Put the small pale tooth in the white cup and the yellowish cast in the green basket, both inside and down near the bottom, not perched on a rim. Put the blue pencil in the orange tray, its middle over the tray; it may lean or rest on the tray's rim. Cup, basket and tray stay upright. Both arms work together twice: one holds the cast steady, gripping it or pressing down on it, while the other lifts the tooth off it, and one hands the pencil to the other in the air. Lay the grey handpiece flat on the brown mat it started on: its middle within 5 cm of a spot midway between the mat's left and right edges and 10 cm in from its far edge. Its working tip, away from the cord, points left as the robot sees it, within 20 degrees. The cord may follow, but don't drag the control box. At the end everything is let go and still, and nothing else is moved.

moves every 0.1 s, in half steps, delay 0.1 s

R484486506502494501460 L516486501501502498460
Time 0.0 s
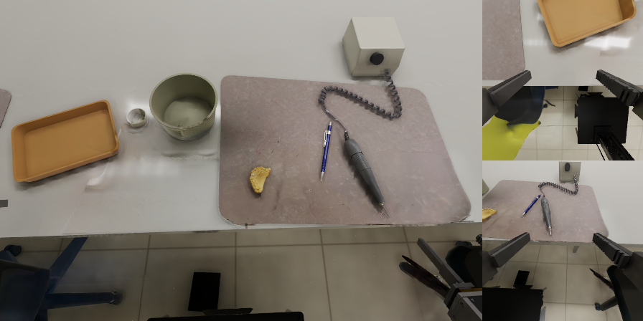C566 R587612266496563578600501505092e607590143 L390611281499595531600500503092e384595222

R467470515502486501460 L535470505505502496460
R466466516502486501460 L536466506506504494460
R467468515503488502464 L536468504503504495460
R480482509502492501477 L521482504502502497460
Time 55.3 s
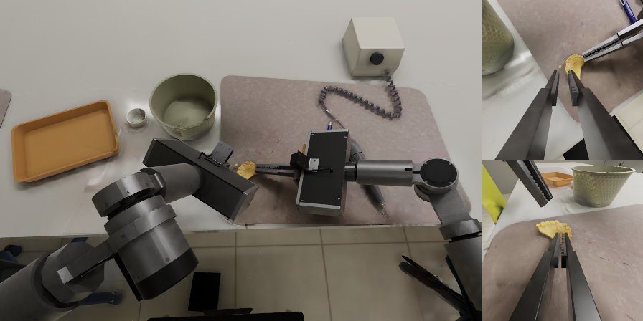C566 R510634306414546522525501597003e596599222 L497627304528585543585499447012e424587230

R499506502
hold
R500502500
R500506500
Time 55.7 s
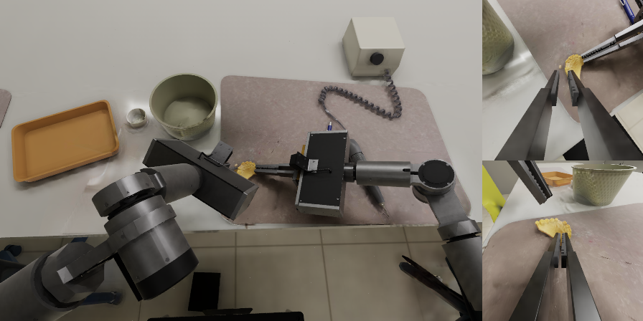C566 R510635307414546522526501597003e595599221 L497627304528585543585499447012e424587230

R500508500
R500506500
R500500500
R500500500
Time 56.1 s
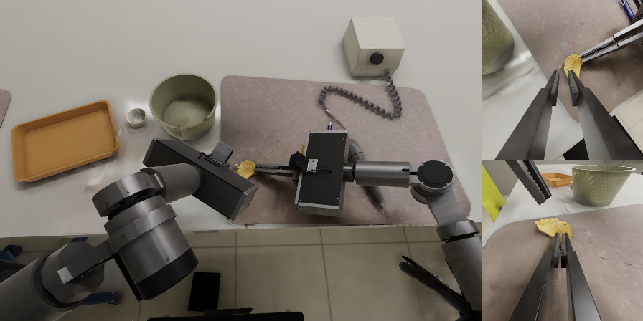C566 R509635307414545523526500597003e595599222 L497627304528585543585499447012e424587230

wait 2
R500484500
R500466500
R499478502
R495494504
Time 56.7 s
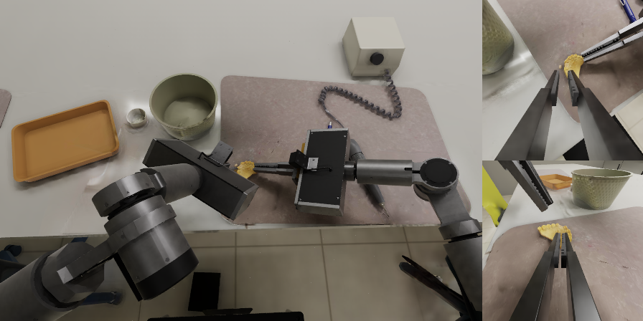C566 R509632306414546523526501597003e595599222 L497627304528585543585499447012e424587230

R492498505
R493498503
R495498504
R495498504
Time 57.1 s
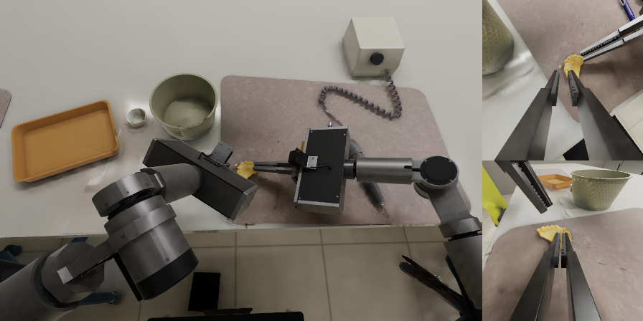C566 R509632307414546523526501597003e595599222 L497627304528585543585499447012e424587230

R493498503
R492498505
R494498506
R495498504
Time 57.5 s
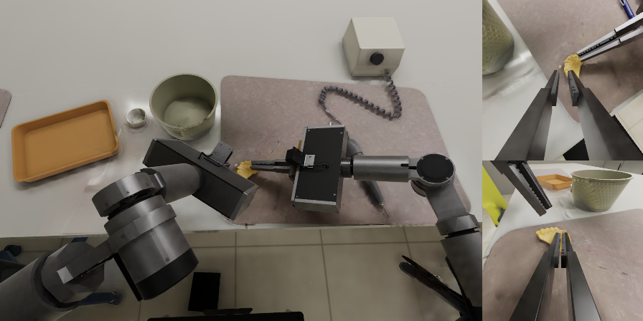C566 R507631308414546522525501597003e594599223 L497627304528585543585499447012e424587230

R496498502
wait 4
R500502500
R500506500
R500506500
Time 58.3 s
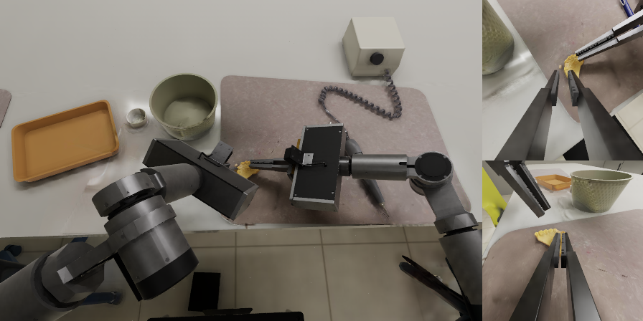C566 R507631308414546522526501597003e594598224 L497627304528585543585499447012e424587230

R500504500
R503504499
R503506499
R503508499
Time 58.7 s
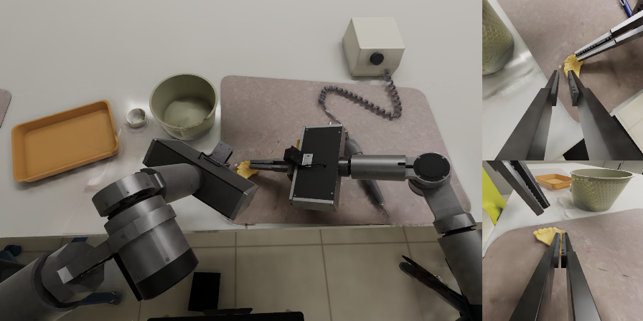C566 R507632308414546522526501597003e594598224 L497627304528585543585499447012e424587230

R500506500
R500504500
R503506499
R503506499
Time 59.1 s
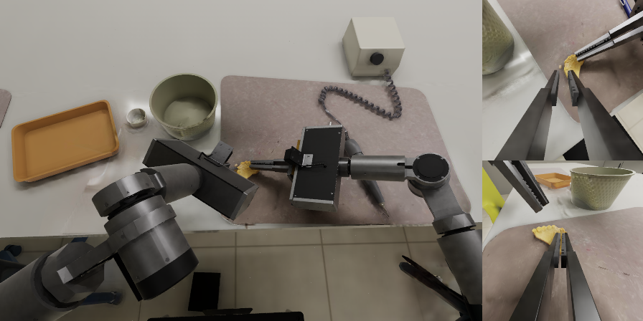C566 R507633308414546522526501597003e594598224 L497627304528585543585499447012e424587230

R500504500
R501506498
R503506499
R503506499
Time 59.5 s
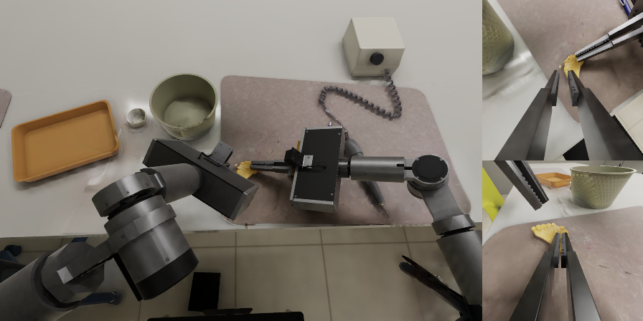C566 R507634308414546522526501597003e593598224 L497627304528585543585499447012e424587230

R503506499
R502506501
R500500500
R500500500
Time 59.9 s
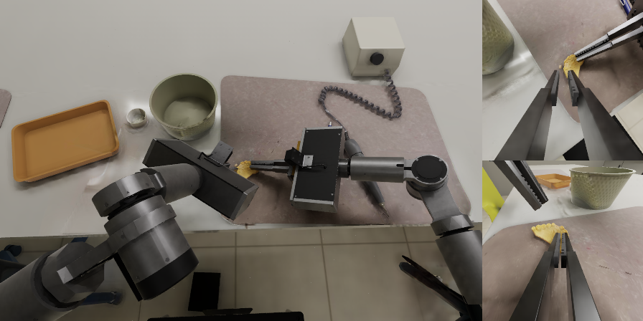C566 R507634309414545522526501597003e593599223 L497627304528585543585499447012e424587230

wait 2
R504502498
R505502496
R505502496
R507502497
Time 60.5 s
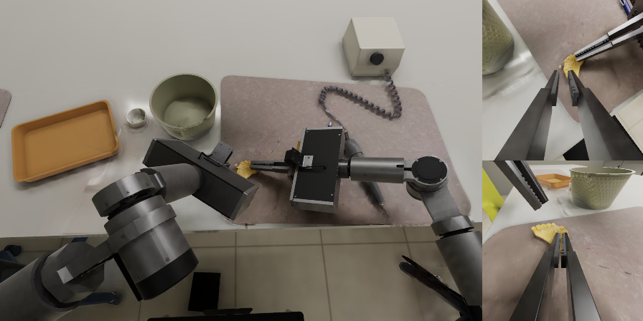C566 R507634309414545523526500597003e593599223 L497627304528585543585499447012e424587230

R507502497
R504502498
R504502498
R507500497
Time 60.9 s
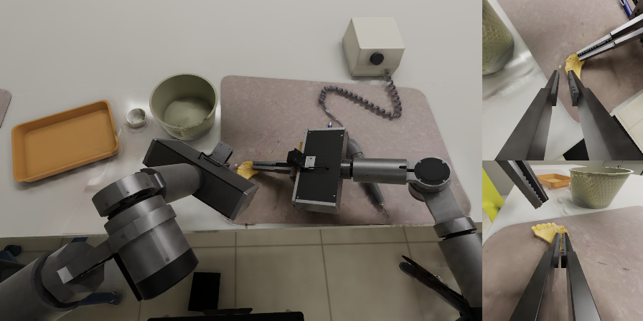C566 R508634308414545523526500597003e594599223 L497627304528585543585499447012e424587230

R508500495
R508502495
R507502497
R504502498
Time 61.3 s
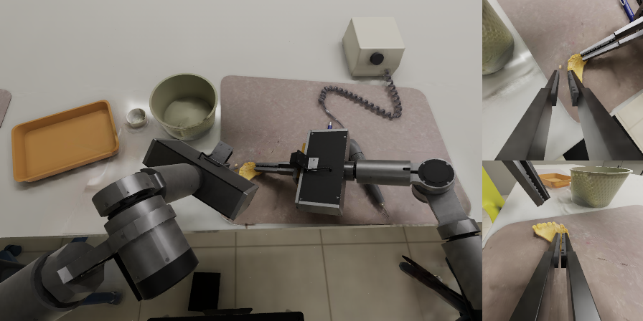C566 R510634307414545523526500597003e595599222 L497627304528585543585499447012e424587230

hold
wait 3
L501504506497500501500e506492506
L504512517494500506500e515478517
L507516526492502509500e525464528
